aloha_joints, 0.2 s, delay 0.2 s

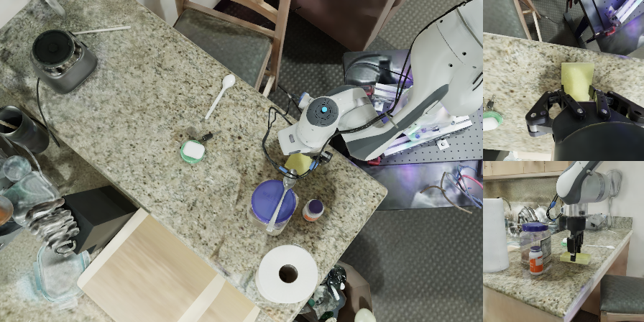R joints 15 -14 10 -144 4 131 -36, 401 182 50, 0 -1 -100, -83 56 0, 59. Camera 601 573 1401, -1 -27 -96, -100 4 0
[0.257, -0.236, 0.169, -2.514, 0.065, 2.282, -0.623, 0.67]

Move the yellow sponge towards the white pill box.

[0.197, -0.095, 0.123, -2.370, 0.035, 2.278, -0.608, 0.21]
